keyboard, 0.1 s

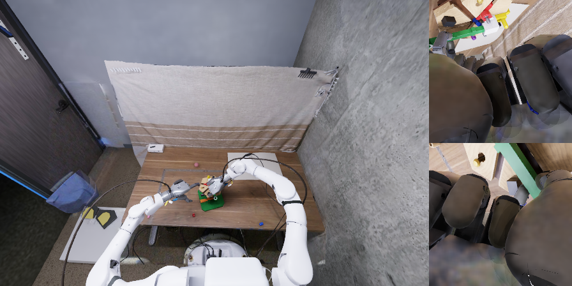R 11 1116 545, -6 99 12, 97 3 25, 11, tips -11 -157 231, -8 -172 230, 4 -138 136, 28 -137 128, 36 -151 114. L -122 1036 506, 38 89 23, 42 -39 82, 92, tips -68 118 222, -69 224 220, -24 140 124, -1 144 121, 16 150 113. Camera 1317, 1 74 67, 100 -1 0

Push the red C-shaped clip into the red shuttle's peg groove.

R> s1 x11 L> z2
